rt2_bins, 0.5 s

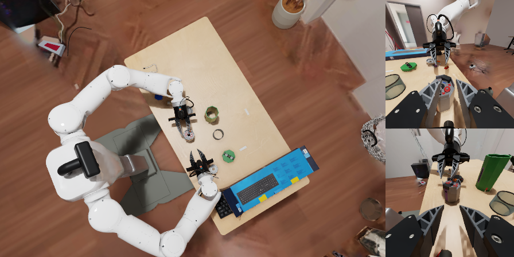R 423 -119 69, 7 86 -51, 100 -9 0, 36. L 420 -1 87, -22 -91 -34, -97 23 0, 28. Camera 388 -162 1407, 6 12 -99, 90 -43 0

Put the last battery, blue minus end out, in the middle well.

0 128 128 128 128 128 128 149 132 166 137 172 97 101 165
